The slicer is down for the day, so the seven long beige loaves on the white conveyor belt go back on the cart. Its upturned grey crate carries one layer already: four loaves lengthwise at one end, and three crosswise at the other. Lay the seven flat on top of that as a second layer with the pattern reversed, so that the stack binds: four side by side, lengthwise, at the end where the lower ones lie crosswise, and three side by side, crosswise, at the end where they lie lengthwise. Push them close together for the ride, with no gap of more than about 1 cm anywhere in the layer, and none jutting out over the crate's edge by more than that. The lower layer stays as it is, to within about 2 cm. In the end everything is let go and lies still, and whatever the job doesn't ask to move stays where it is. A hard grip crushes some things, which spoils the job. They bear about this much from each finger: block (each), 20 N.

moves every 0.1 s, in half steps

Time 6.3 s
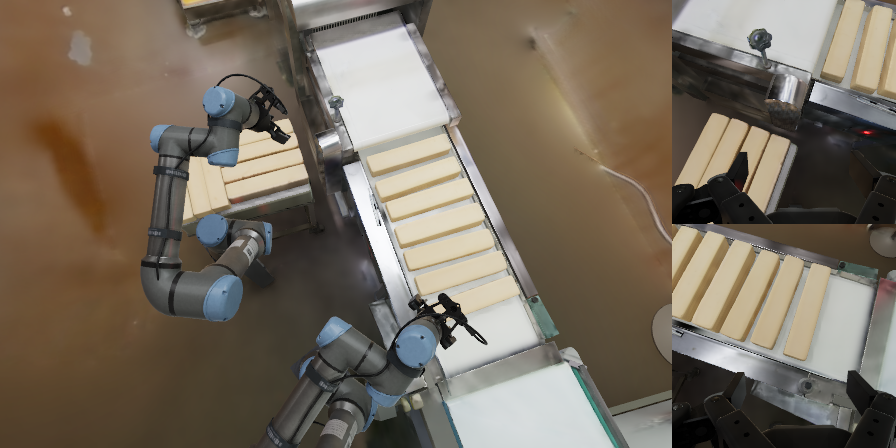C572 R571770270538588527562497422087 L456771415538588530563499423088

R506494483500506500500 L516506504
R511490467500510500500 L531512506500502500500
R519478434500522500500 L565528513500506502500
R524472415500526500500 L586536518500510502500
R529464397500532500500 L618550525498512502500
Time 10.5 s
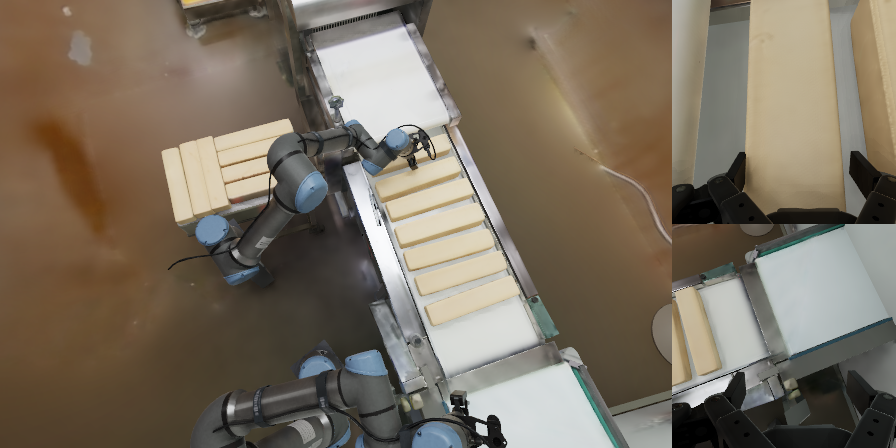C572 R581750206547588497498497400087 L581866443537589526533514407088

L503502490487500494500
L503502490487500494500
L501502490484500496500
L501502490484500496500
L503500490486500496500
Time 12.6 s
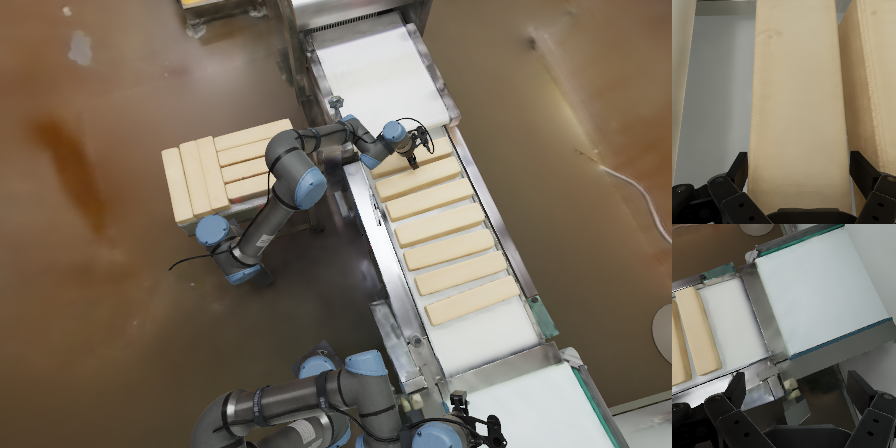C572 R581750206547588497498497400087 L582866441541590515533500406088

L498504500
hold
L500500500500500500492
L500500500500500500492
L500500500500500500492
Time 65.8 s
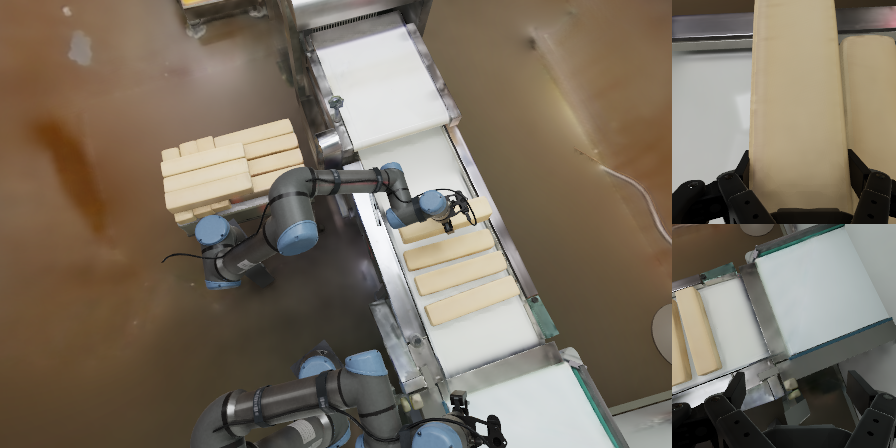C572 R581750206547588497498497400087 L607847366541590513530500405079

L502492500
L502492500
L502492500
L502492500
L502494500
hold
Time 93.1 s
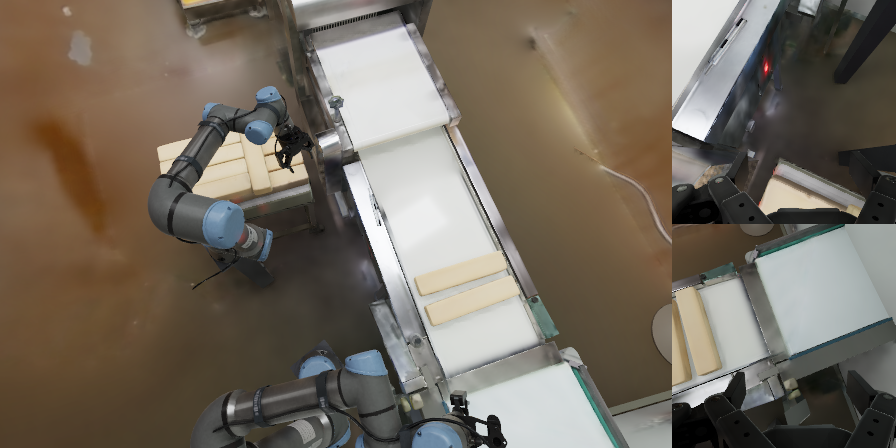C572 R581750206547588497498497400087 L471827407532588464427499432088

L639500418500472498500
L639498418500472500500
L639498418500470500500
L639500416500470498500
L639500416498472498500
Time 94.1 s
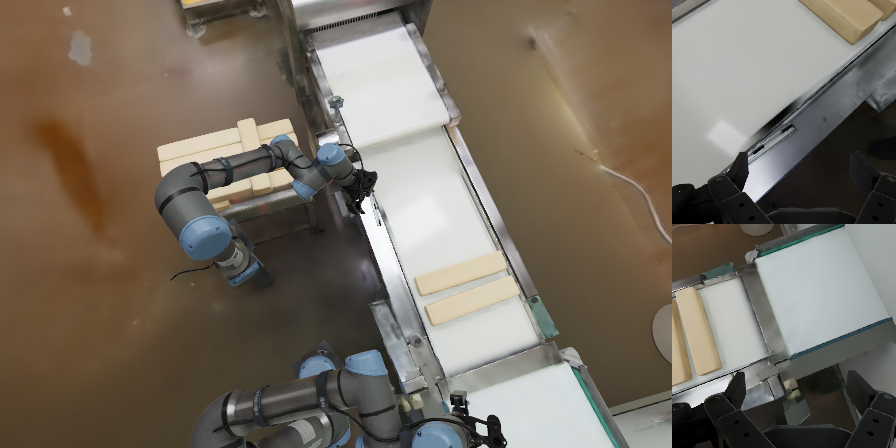C572 R581750206547588497498497400087 L534827371546587482465499406088

L639498418500472498500
L639498418500472498500
L638498420500472498500
L639498418500470498500
L639500418500470498500
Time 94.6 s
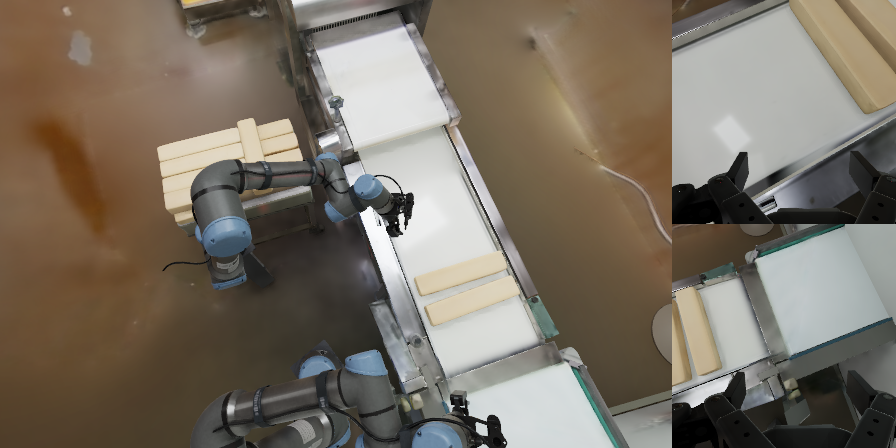C572 R581750206547588497498497400087 L565827353550586493487500401088

L639500418500470498500
L639502418500472498500
L637508418500472498500
L637512418500472498500
L636522420500470500500
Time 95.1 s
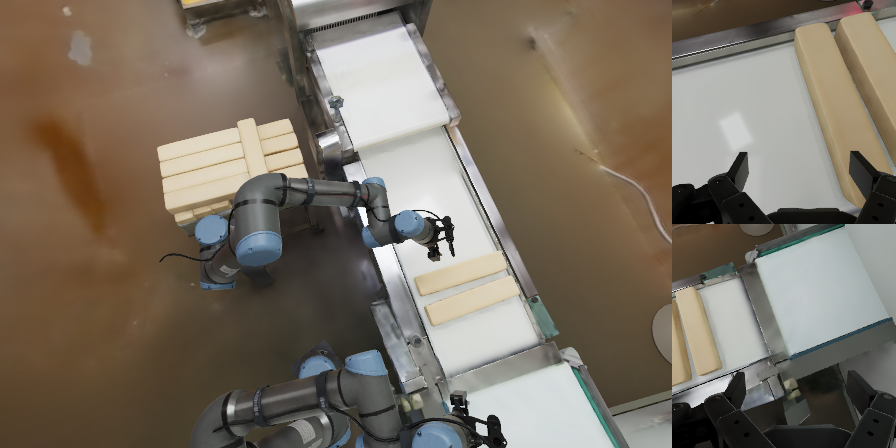C572 R581750206547588497498497400087 L596829335551586505509500400088

L636528420500472500500
L630548423500472500500
L623560426500474498500
L593580442500480498500
L569586457500486498500
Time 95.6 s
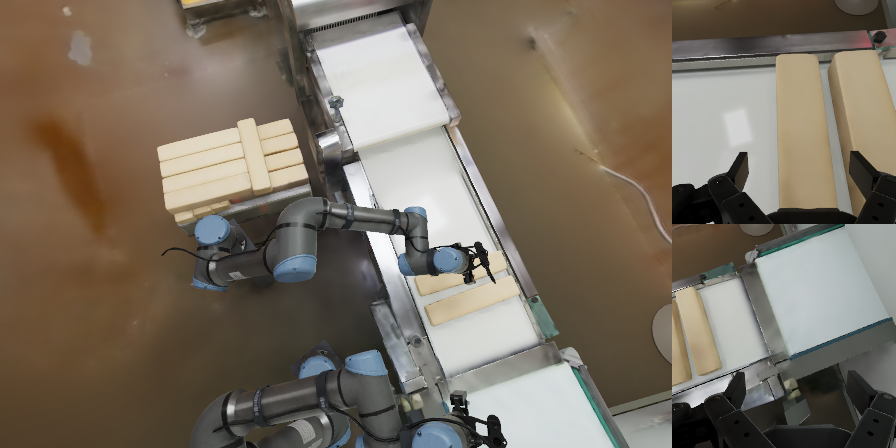C572 R581750206547588497498497400087 L622842319550585515528500404088

L533576478500492500500
L520554489
L505526497
L502510498
hold
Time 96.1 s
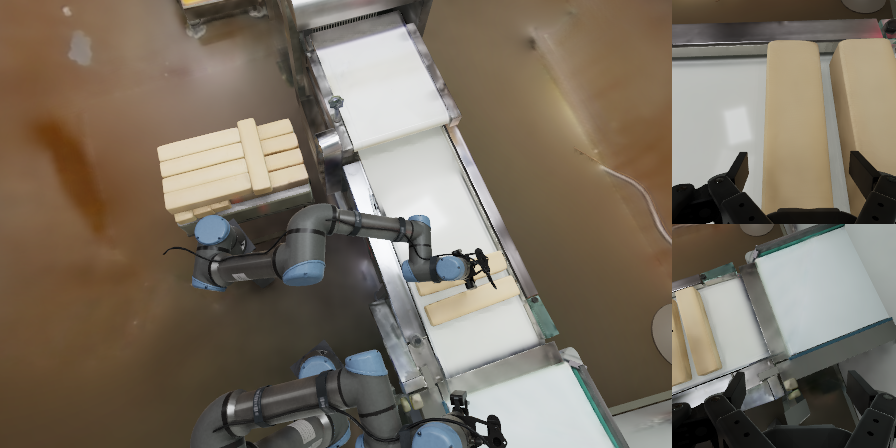C572 R581750206547588497498497400087 L625851317549586516531500405088

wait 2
L500516498
L500532498
L500548498
L500552498
L500550498
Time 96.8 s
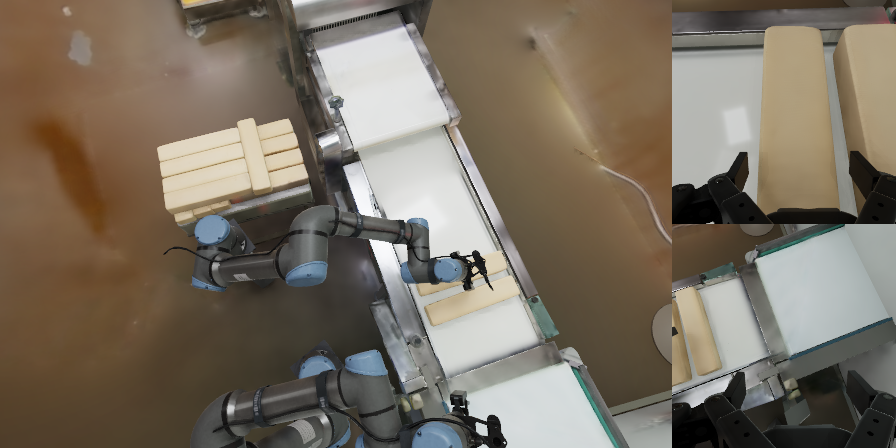C572 R581750206547588497498497400087 L625857317550585516531500405088

L498548498
L498540500
L498538500
L500522500
L500512500
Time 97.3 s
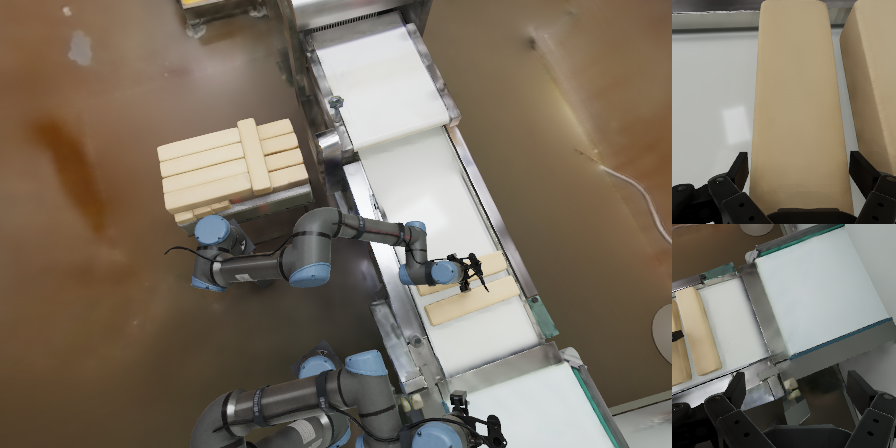C572 R581750206547588497498497400087 L625866317550585516531500405088

hold
hold
L500500500500500500490
L500500500500500500490
L500500500500500500491
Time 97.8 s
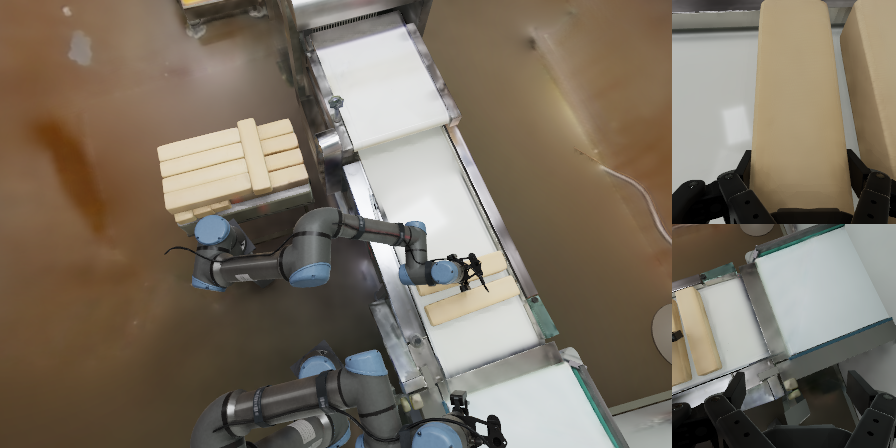C572 R581750206547588497498497400087 L625866317550585516531500405078

L500500498
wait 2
L500488500
L500478500
L500456500
L504436501
L504412499
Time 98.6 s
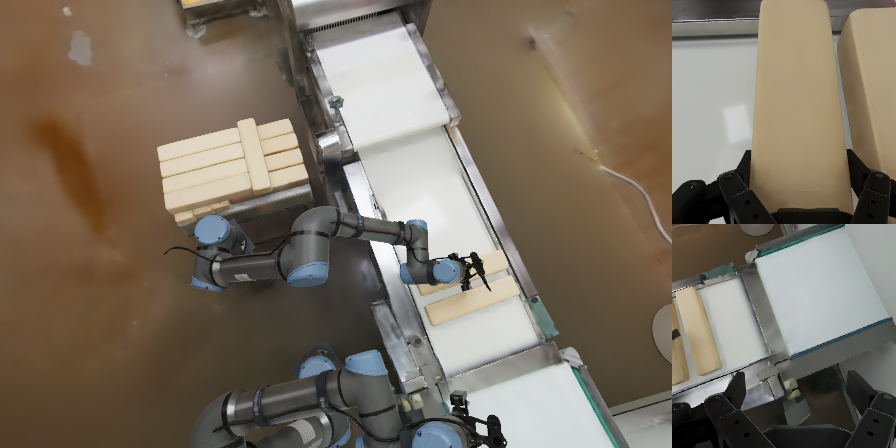C572 R581750206547588497498497400087 L625862317549586516531500405078

L504402501
L502412500
L504432501
L502462500
L504476501
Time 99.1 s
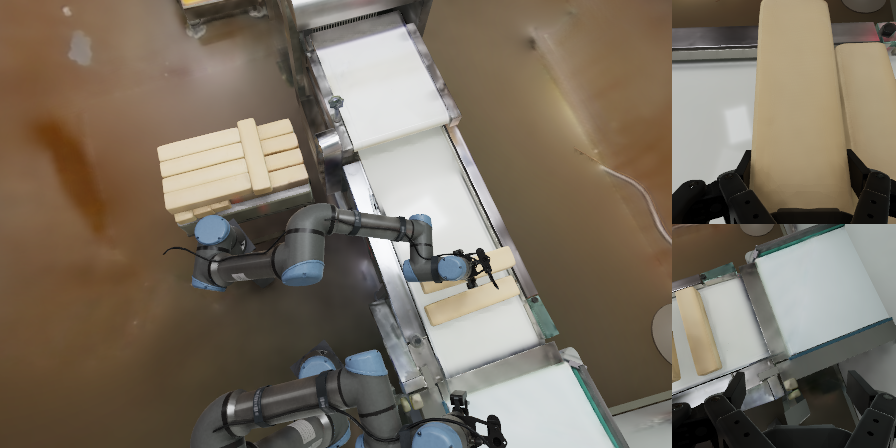C572 R581750206547588497498497400087 L625848317549586516531500405078

L502486500
L502488500
L502488500
L502488500
L502490500
L502494500
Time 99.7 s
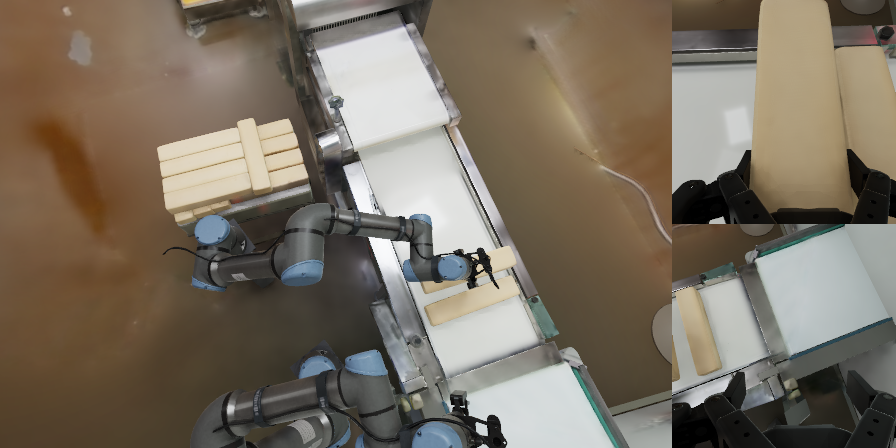C572 R581750206547588497498497400087 L625847317549586516531500405078

hold
hold
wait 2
L498482502
L496464501
L480434513500506500500
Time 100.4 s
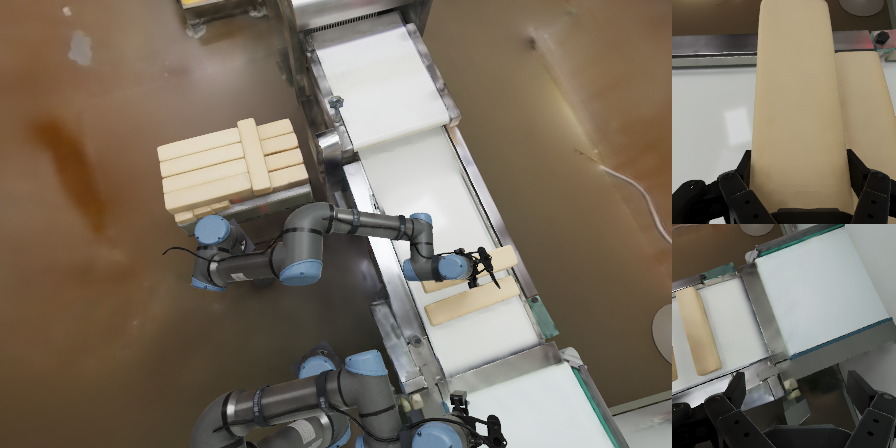C572 R581750206547588497498497400087 L625842317550585516531500405078

L464416525500510500500
L428412553500518500500
L404420567500522500500
L381440584500528500500
L377452586498528500500
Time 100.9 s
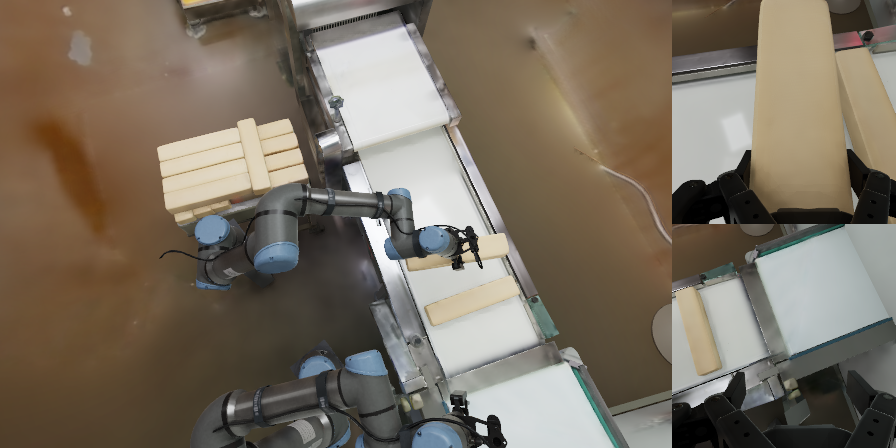C572 R581750206547588497498497400087 L607825330552585508515500401078

L370474589498530500500
L370480589498530500500
L368490591500532500500
L368494591500530500500
L368500591500530500500
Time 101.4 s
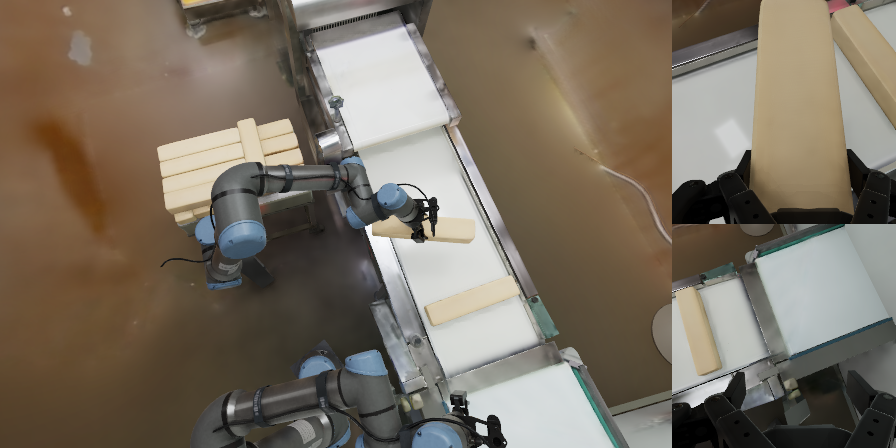C572 R581750206547588497498497400087 L577821350552585494491499400078

L368502591500530500500
L368504591500532500500
L368504591500532500500
L368504589500530500500
L366504588498530500500
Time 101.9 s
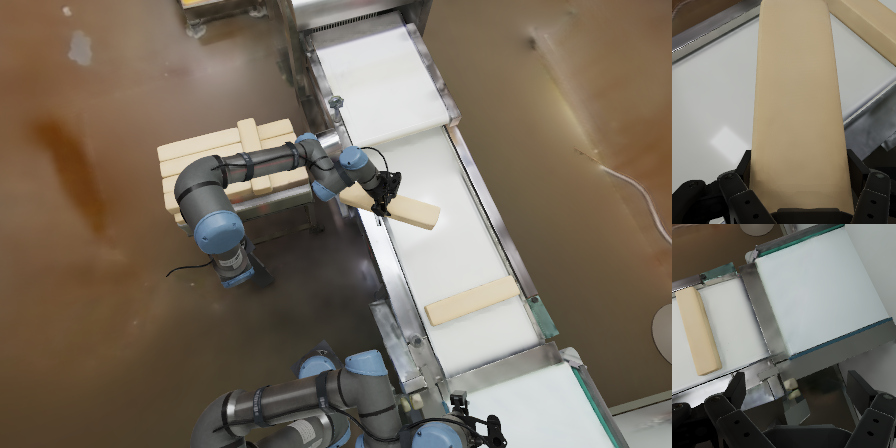C572 R581750206547588497498497400087 L548821370550585482468499405078

L366504588498530500500
L368504591498532500500
L368504591500530500500
L366504588500530500500
L366504588500530500500
